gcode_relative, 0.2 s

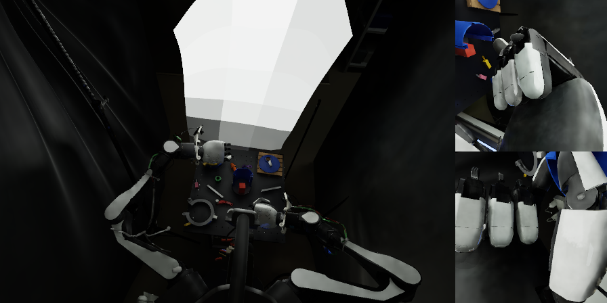R 297 -90 156, 15 9 -98, 6 -99 -8, 10, tips 40 89 65, 41 54 70, 22 74 4, 36 74 -10, 49 73 -28. L 497 116 236, 27 -23 -94, 12 -96 27, 64, tips 23 -115 86, 21 -25 88, 23 -73 23, 40 -70 12, 57 -68 2. Camera -108 38 1168, 56 4 -83, 11 -99 3

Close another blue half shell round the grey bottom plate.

T1 G91 G1 X28.9 Y40.9 Z-1.4 A0.2 B-0.3 C9.0 S0.0
T2 G91 G1 X0.0 Y0.0 Z0.0 A0.0 B0.0 C0.0 S70.4
